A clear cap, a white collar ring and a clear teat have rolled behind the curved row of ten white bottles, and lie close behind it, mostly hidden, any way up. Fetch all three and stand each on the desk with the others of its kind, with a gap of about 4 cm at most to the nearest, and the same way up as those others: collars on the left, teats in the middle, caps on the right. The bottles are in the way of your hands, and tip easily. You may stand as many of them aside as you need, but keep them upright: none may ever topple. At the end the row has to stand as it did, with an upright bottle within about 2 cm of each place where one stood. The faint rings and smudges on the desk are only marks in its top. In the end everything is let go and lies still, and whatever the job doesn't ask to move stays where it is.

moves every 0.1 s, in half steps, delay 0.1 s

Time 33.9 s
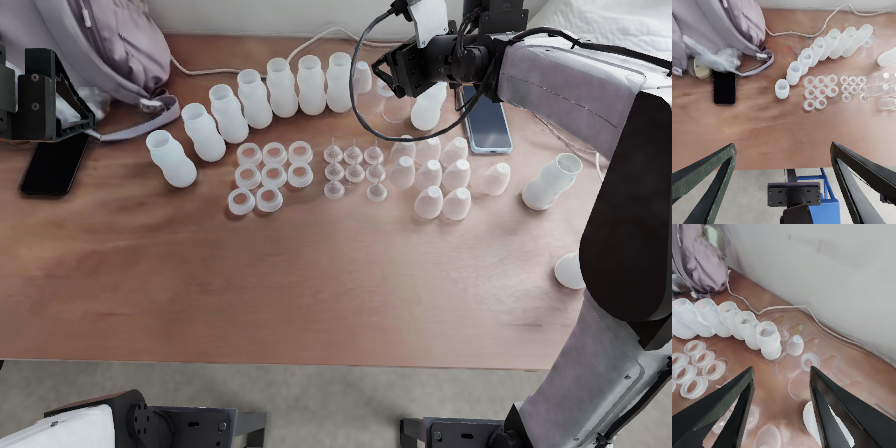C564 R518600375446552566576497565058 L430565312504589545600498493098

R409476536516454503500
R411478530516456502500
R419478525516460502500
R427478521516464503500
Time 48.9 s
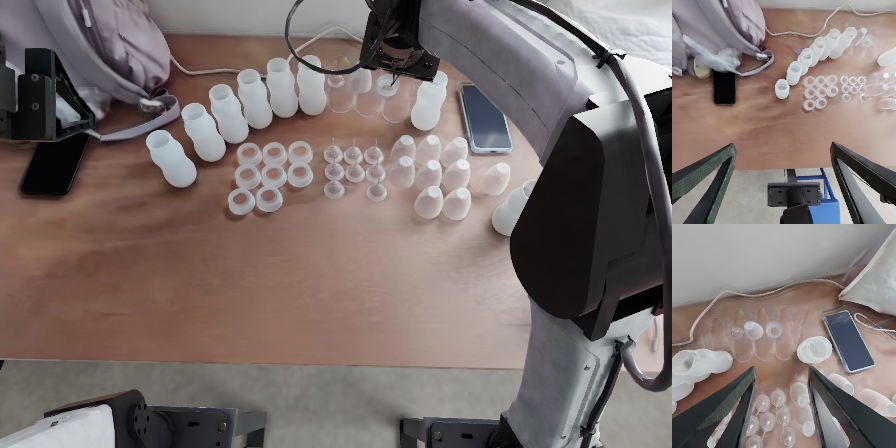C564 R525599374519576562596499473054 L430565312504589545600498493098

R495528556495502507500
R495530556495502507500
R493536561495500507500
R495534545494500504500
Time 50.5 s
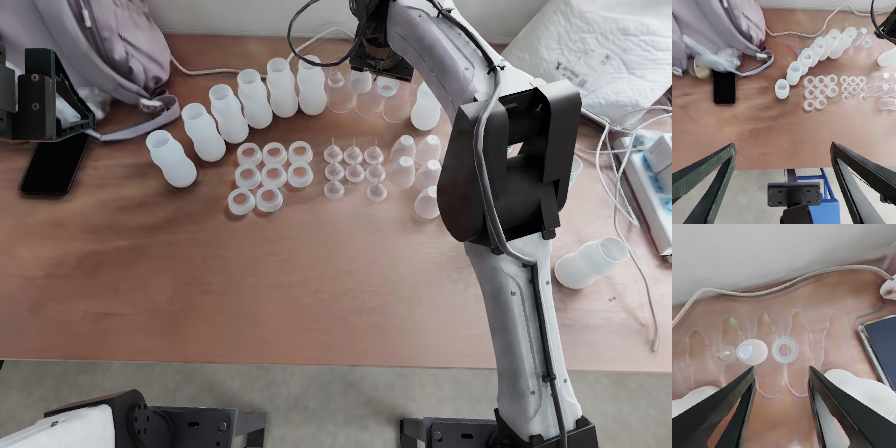C564 R523617390518580557596499471054 L430565312504589545600498493098

R502512505
R502508507
R502504507
R502504507
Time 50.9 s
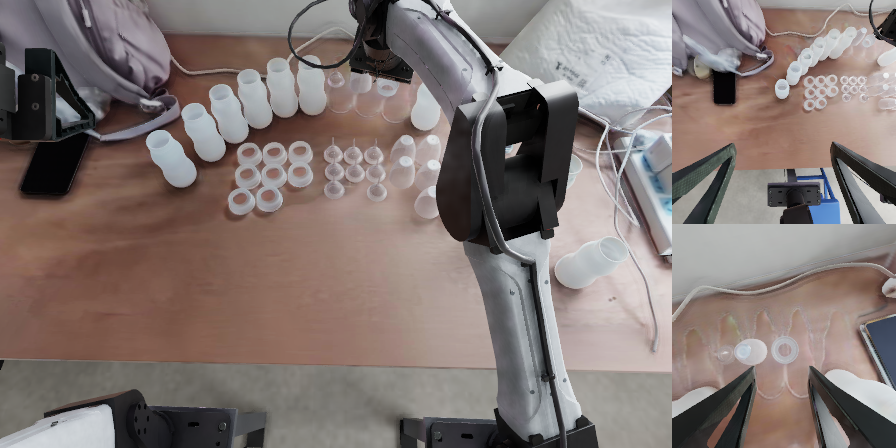C564 R523618390519581556596498471054 L430565312504589545600498493098

R502500507
R501496504
R499492502
R498494499
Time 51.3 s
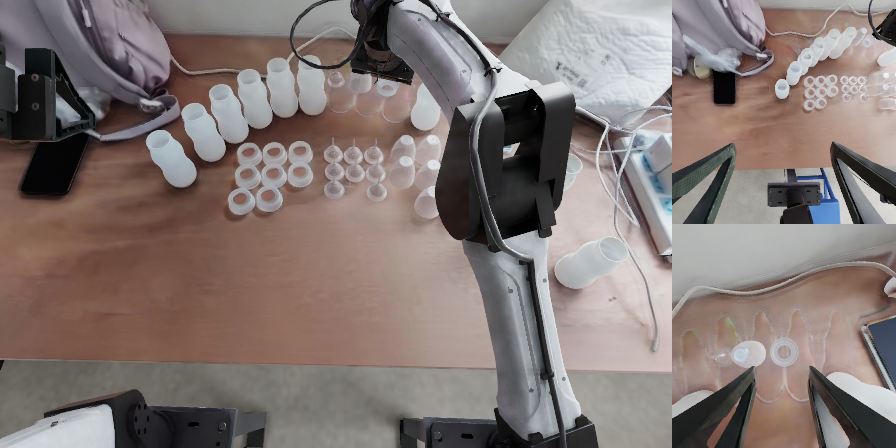C564 R524619391518581556596499471054 L430565312504589545600498493098

R498496499
R498496499
R498496499
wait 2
R506526500494498498500 L508514501494498492461
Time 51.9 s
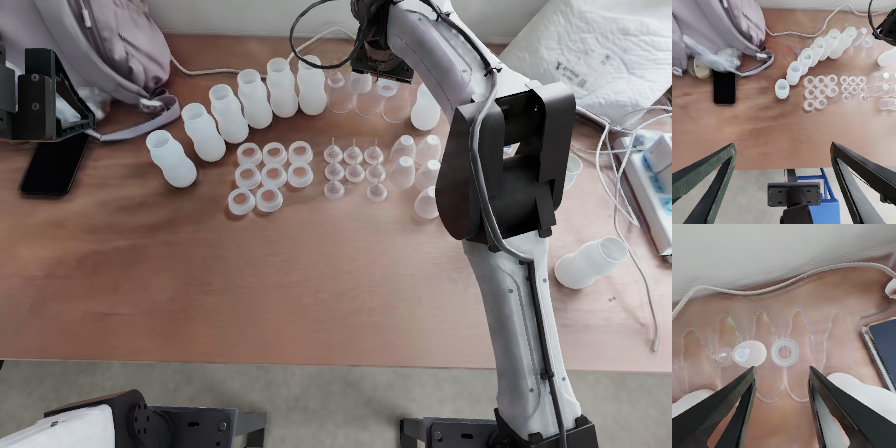C564 R523619391518581556596499471054 L430565312504589545600498493098

R512556502492498497500 L518526502487494483461
R516572503489498496500 L523534502485494478481
R516578510492500497500 L531542502480488467500
R513574517496500499500 L537544502478484460500
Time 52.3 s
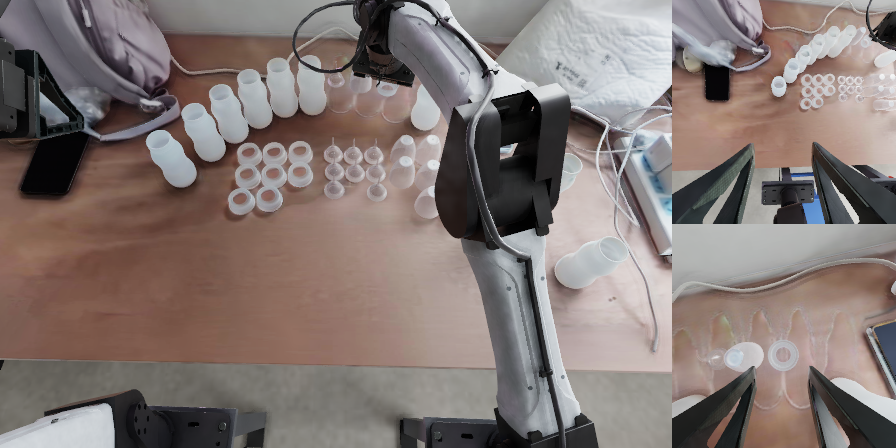C564 R525626392519582554596497472054 L432568313510591540599490497060

R507556522 L541546504475480457500
R506550519 L544548503473478455500
R501536515502500501500 L541546504472476454500
R500526511 L539544503472474454500
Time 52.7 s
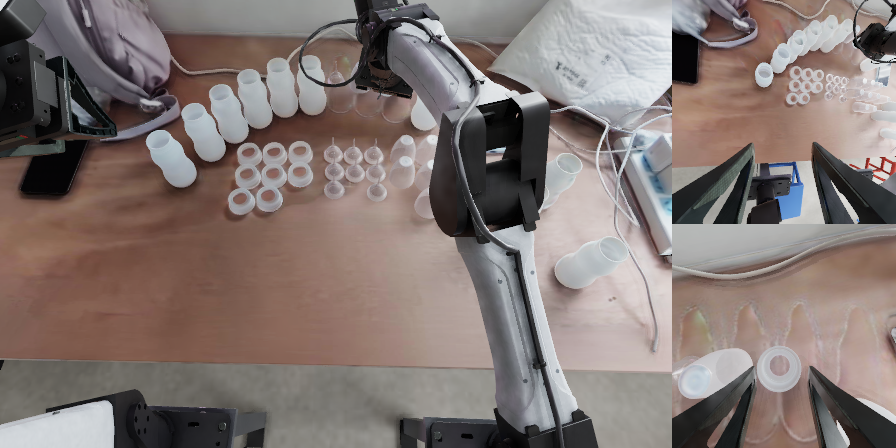C564 R526633395518582554596497472054 L436574314523592532596474508060

R500516506 L537542504472472454500
R502518501 L532540505473472455500
R501510503500502500500 L534536506473472455500
R499502502502502501500 L534534506473472455500
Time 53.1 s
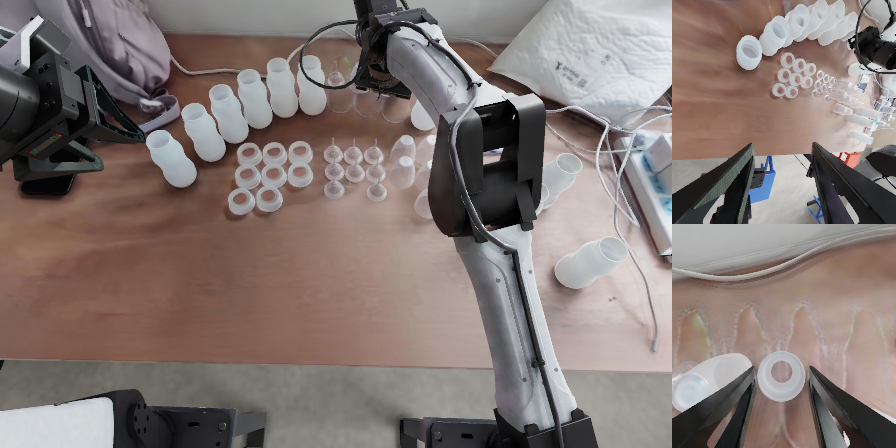C564 R526633396518581555596498472054 L441582315540589522585455527060

L537530504471472456500
L535528502468472457500
R500504500502502501472 L535526504468472457500
R500504500502502501472 L534524501466472458500
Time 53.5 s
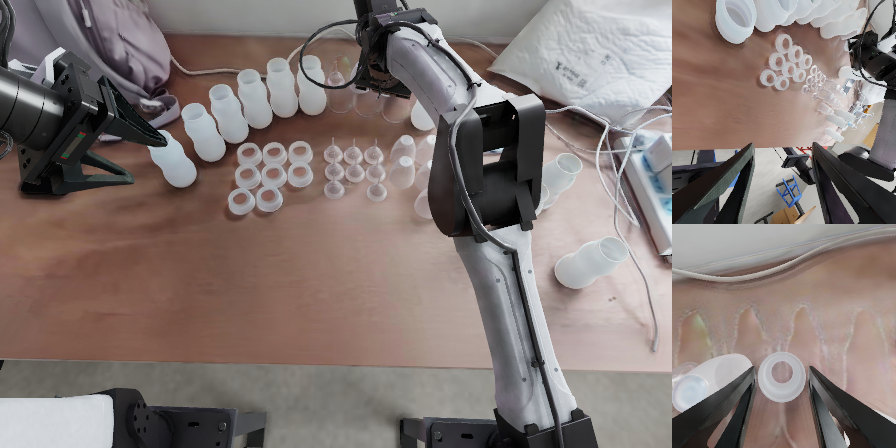C564 R526633397518581556596498472048 L445586315552584516573447543060

R501506496498500499484 L532522500466472458500
R503506492496500499484 L531520502466472458500
R502506494498500499484 L530518500465472460500
R502506494 L529516502463472460500
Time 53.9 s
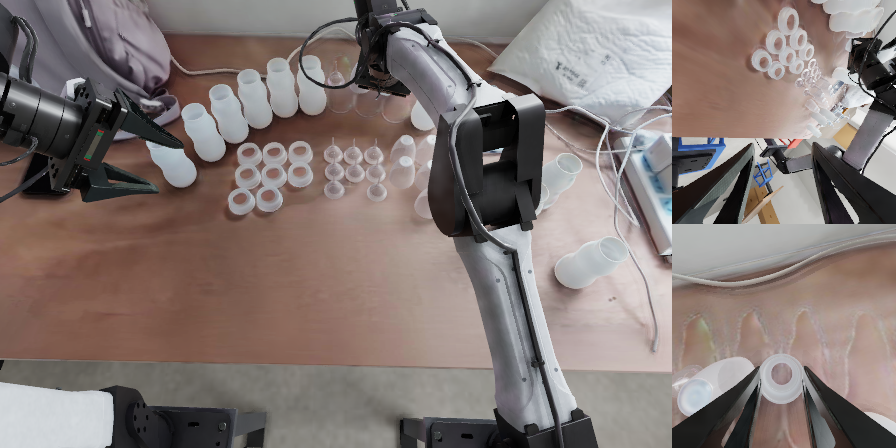C564 R525633397518580557596499472042 L450591315566574510554444562060

R494480481 L527514501463472461500
R488454468 L527514503463472461500
R488454475 L520508503472478471500
R480430474501500504490 L525506502474480472500
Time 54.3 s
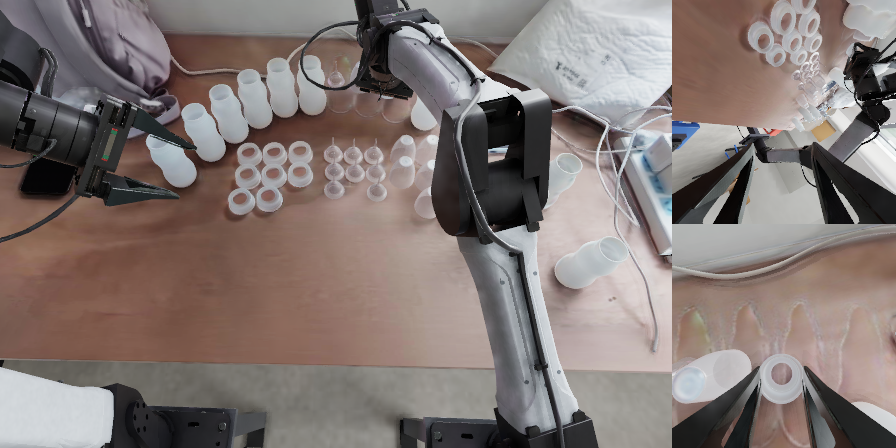C564 R527633394519582554596497472042 L453594315576565506538449577060

R468408470506498508490 L528508504472482471500
R466402477509498510490 L527510503475486474500
R454396467512496519490 L532514500475486474500
R449406452512496525490 L537514498475486474500
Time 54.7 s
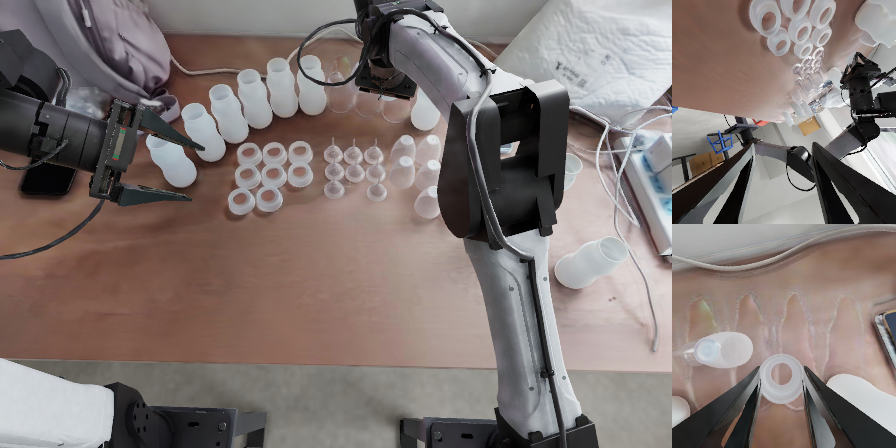C564 R525626388517584552596498472042 L456595315581558506526455585060

R450422451512496527490 L540512495473486476500
R442430448514494532490 L544510494479490480500
R436440440515494537490 L545510492484492486500
R437450438513494536490 L544506490487494489500
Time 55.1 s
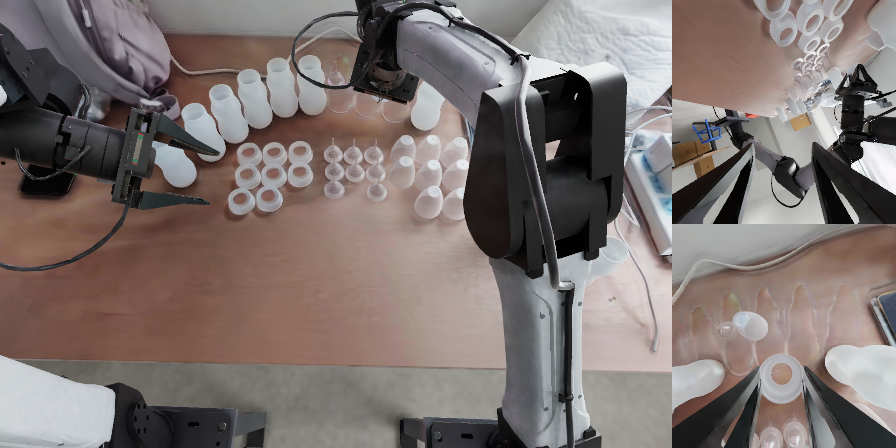C564 R520620378506583556596511473042 L461599315585552505519461590060

R431452436513492541490 L531502496494496494500
R430454433515492543490 L518498504501496496500
R438458440512494538490 L511496506505498498500
R436456440513494541490 L509494499
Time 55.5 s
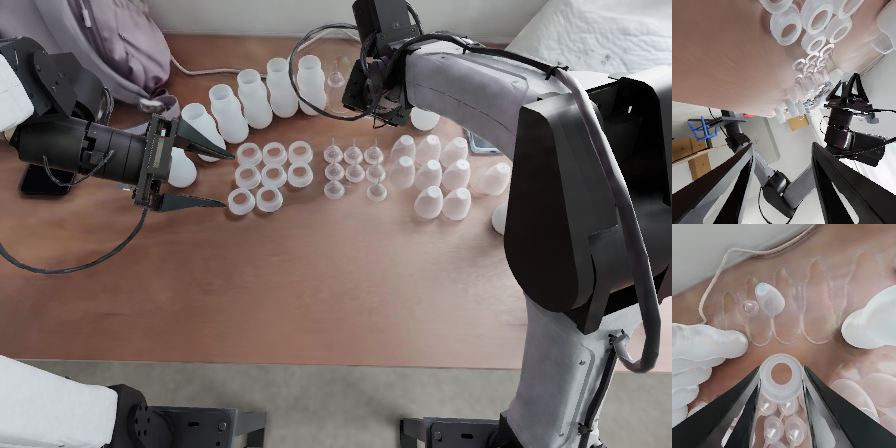C564 R514618367491580560593528476042 L464601316585552506517462591060

R433454436516494544490 L510492495
R440458443512494538490 L509492493
R438458440511494540490 L509492493
R435458437515494543490 L511492493
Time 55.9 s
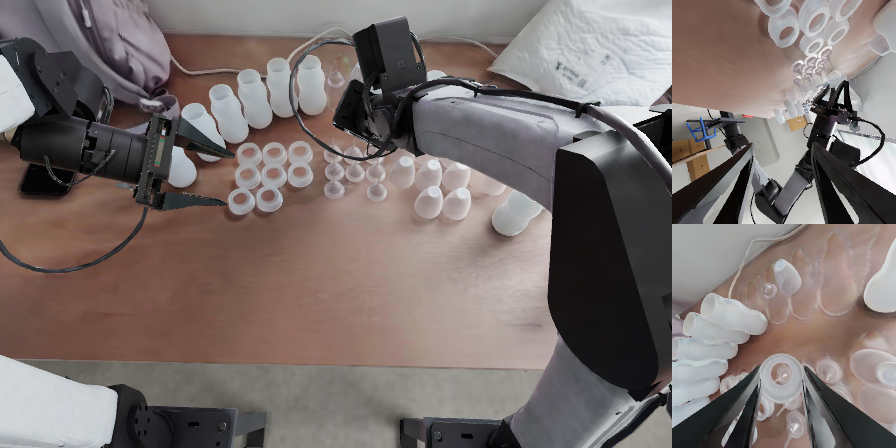C564 R508617359478573565587544480042 L464601316585552506517462591060

R444464442511494536490 L509492493
R441462439512492538490 L508490496
R439458438515494541490 L505492498
R448464444511494536490 L504494499
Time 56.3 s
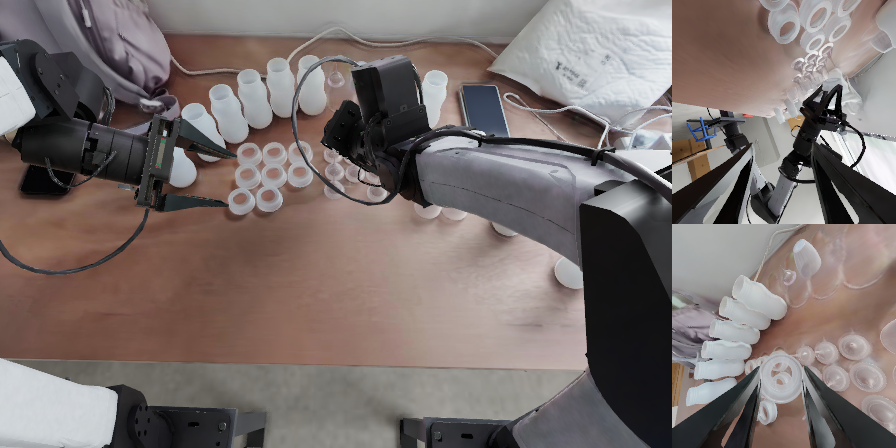C564 R502615350465562570578560485042 L464601316586551506517461591060

R445464440510494537490
R443462438515494541490
R452466443510494533490
R452470439509496535490
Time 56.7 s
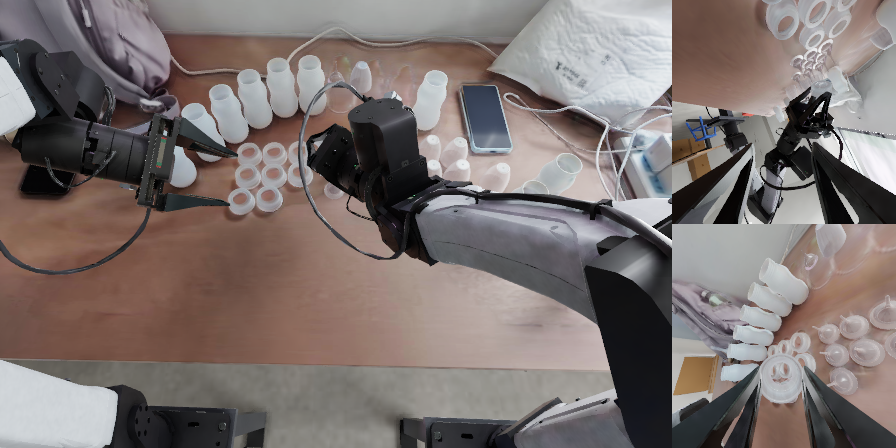C564 R494613338452549573565575493042 L465600316586551506517461590060

R450462438517500542490
R443472427515498543490
R450490430508500539490
R461496448504502531490
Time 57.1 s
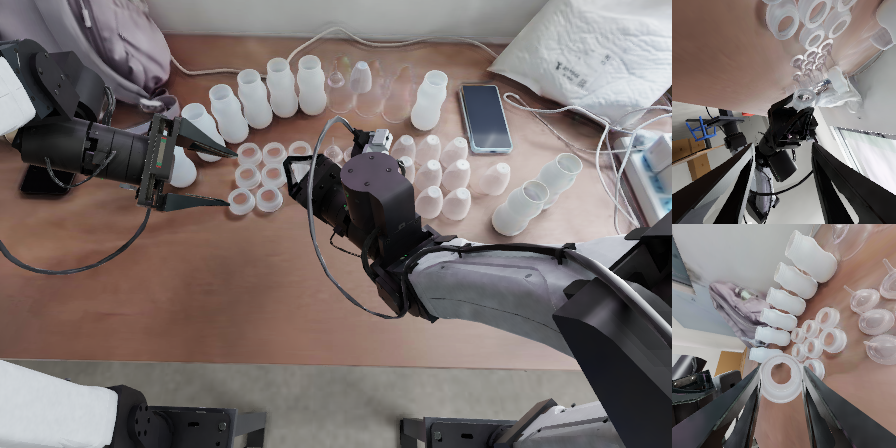C564 R486608327441527576547588504042 L465600316586551506517461590060

R468498463500502523490
R476496472500502517490
R478482479505502517490
R479482482504500512490
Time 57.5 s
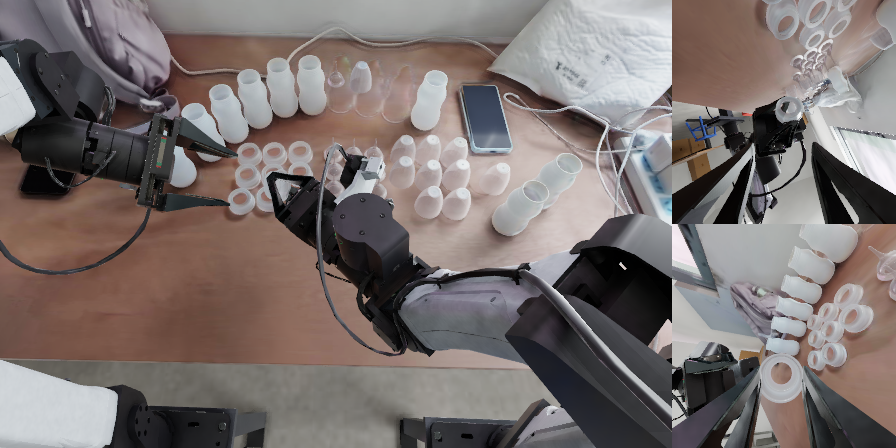C564 R482607322438519576537593506042 L465600316586551506517461590060

R482490485503500510490
R483490488504500508490
R483490488504500508490
R483492488504500508490
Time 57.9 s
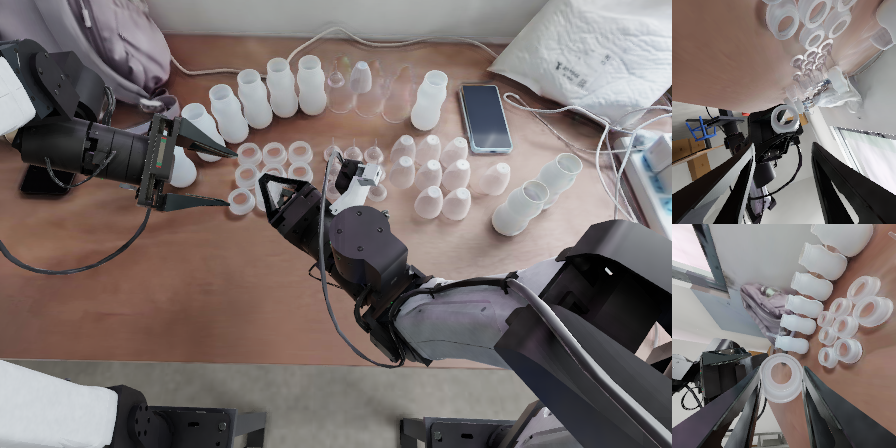C564 R480605319437514577532594509042 L465600316586551506517461590060

R483492488504498508490
R484494490
R487496493504498508490
R489496496506498513490
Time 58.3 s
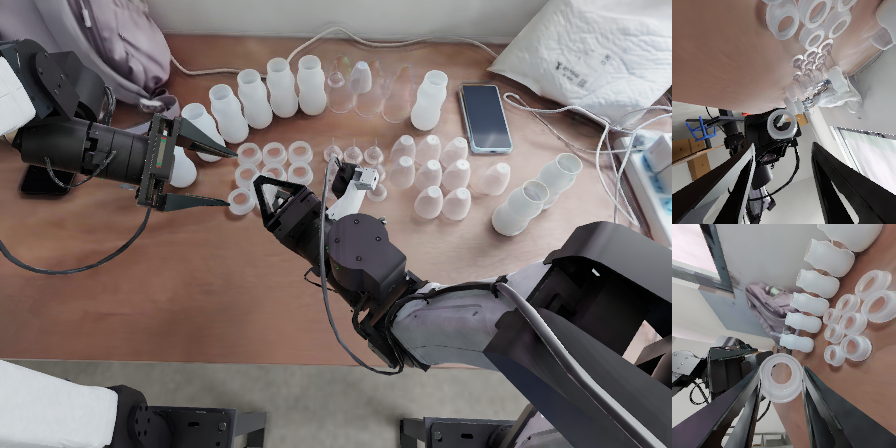C564 R479603318437510577529595511042 L465600316586551506517461590060

R489504496503498510490
R491510495
R491502495
R491498497
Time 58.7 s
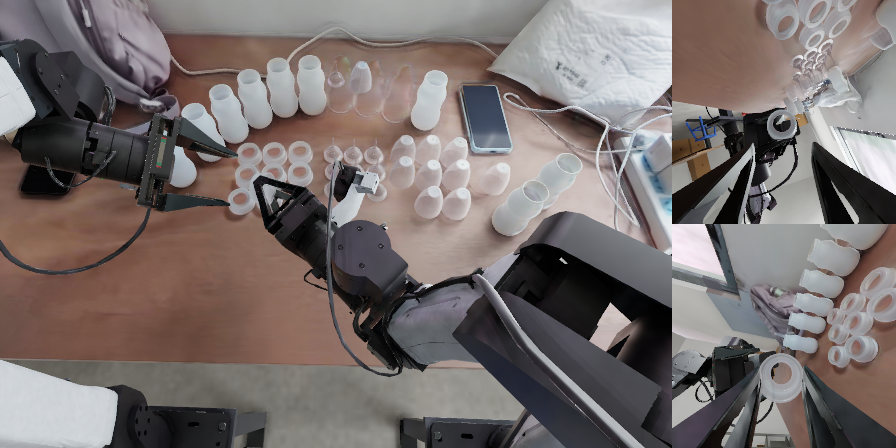C564 R479604318436507577525596513042 L465600316586551506517461590060

R489496496
R489496496
R491498497
R494498500
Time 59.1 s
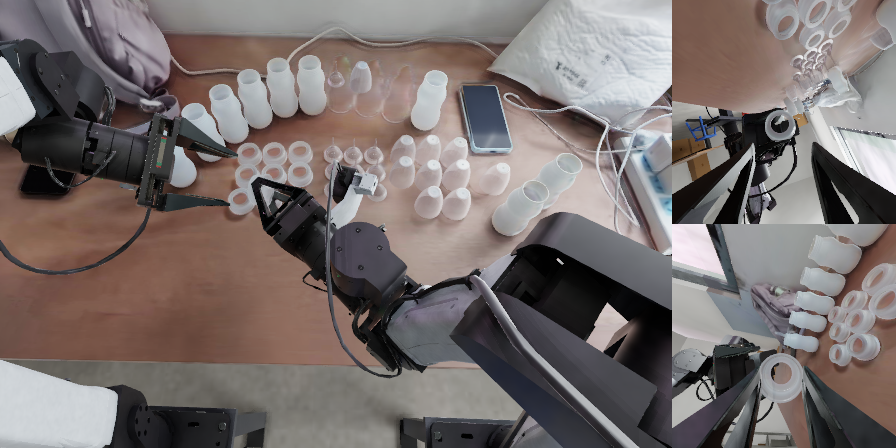C564 R478604317436506576524596513042 L465600316586551506517461590060

R497496501
R497496503
R497494503
R497494503
R497494501
R497494501
R497494501
R499494504
R499496502
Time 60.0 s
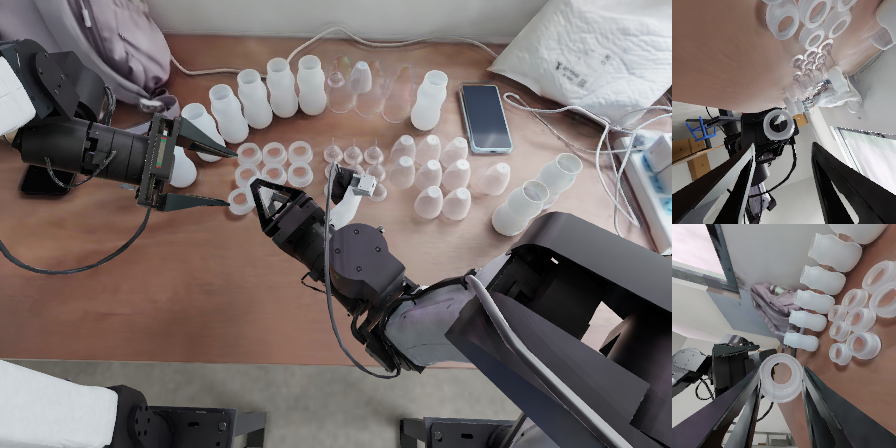C564 R478604317436506576524596513042 L465600316586551506517461590060

hold
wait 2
L516512491496498501500
L532522482490498499500
L541528478488498498500
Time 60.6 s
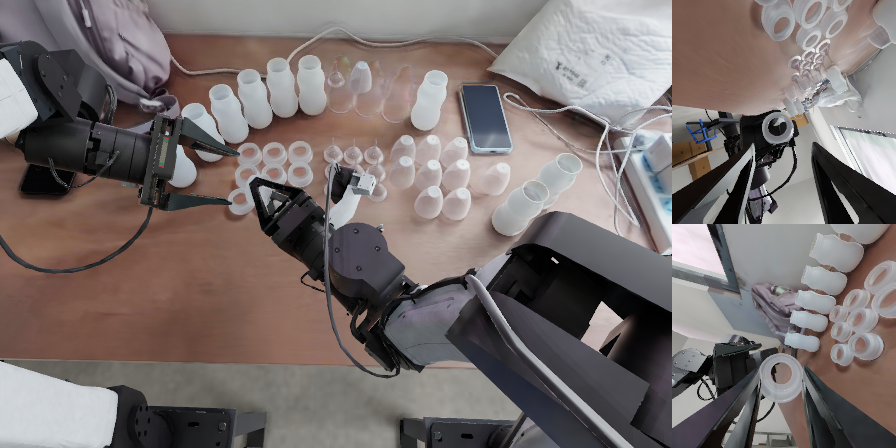C564 R478604317436506576524596513042 L466601316586551507517459589060

L540530489488496498500
L529524497492496499500
L520518498492496497500
L509512499494496498500
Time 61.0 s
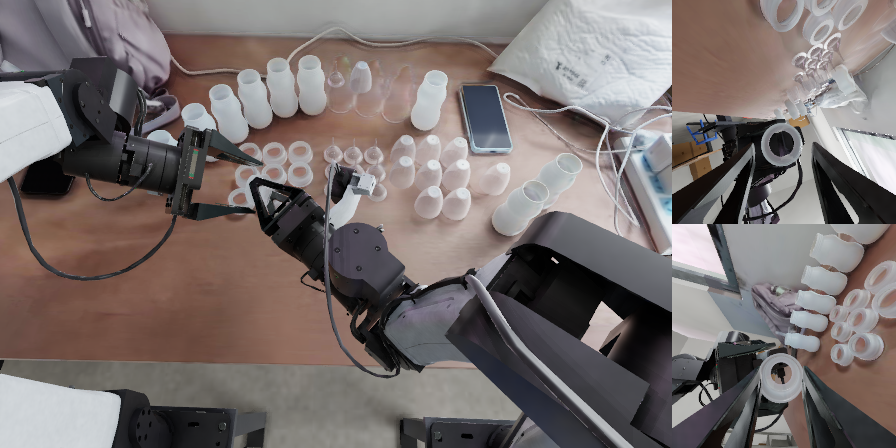C564 R478604317436506576524596513042 L473605316586551507517459589060

L504508499496498499500
L501506496
L501508496
L499508496
